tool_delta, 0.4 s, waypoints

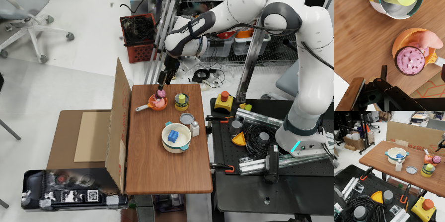R -16 1095 1066, -30 92 -25, -43 -37 -82, 75. Camera 1188, 0 77 64, 100 0 0

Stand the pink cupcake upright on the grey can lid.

R499501544507495500501
